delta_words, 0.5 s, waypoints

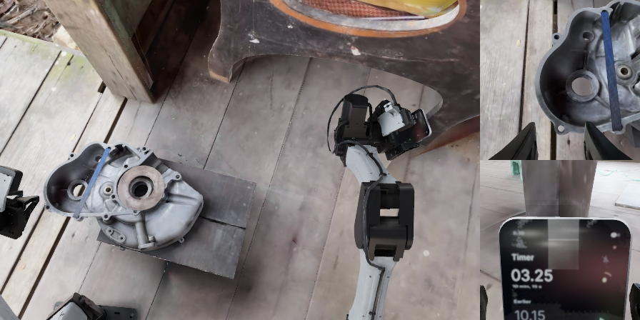R 439 961 437, 97 16 18, 19 -1 -98, 97. L -443 810 210, 20 75 63, 95 0 -30, 35. Camera 1057, 0 94 34, 100 0 0

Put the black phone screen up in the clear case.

R right 4 up 8 tipaway 1 cw 1 open 1 L right 0 tipaway 0 open 1
